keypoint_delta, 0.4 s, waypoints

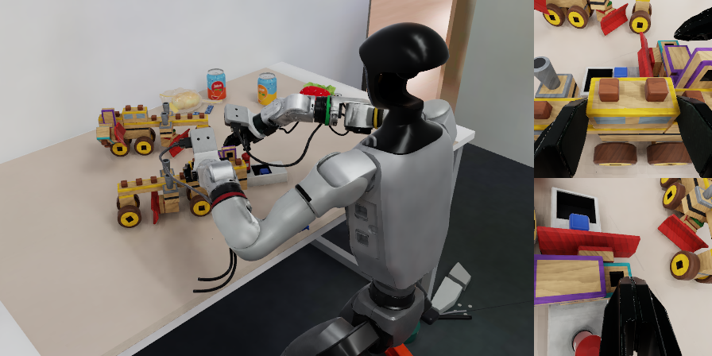R -103 658 1182, -78 60 18, -10 -41 91, 0. L -145 637 1045, -22 42 88, 97 -2 25, 63. Camera 754, 0 54 84, 100 1 0

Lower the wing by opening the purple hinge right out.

R501500500499499500499499500 L471501495485499497511497503
